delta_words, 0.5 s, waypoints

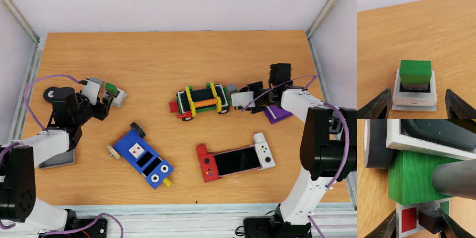R 229 833 449, -52 76 39, -18 -54 82, 36. L -245 772 426, 36 49 80, 92 -1 -40, 53. Camera 863, 1 92 40, 100 -1 0

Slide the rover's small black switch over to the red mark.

R left 1 up 6 near 3 tipaway 0 close 4 L close 1
